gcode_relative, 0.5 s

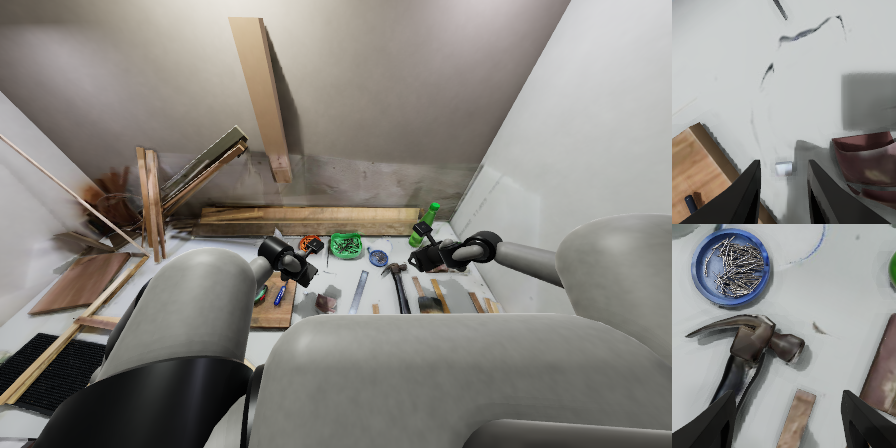R 432 -220 125, 46 21 -86, 43 -90 0, 56. L 386 158 90, 27 -18 -95, -58 -81 -1, 25. Base. Camera 63 61 677, 70 0 -72, 0 -100 0

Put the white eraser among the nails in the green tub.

T1 G91 G1 X0.0 Y0.0 Z0.0 A0.0 B0.0 C0.0 S56.6
T2 G91 G1 X-24.4 Y17.7 Z-21.6 A0.0 B0.9 C3.1 S26.2
